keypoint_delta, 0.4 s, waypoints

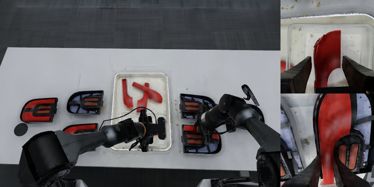R 218 788 223, -26 96 -6, -7 -8 -99, 21. L 29 812 224, 33 91 27, 3 27 -96, 54. Camera 856, -1 90 43, 100 2 0

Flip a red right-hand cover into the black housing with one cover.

R500500500501501511499499488 L500500500500494523501506477
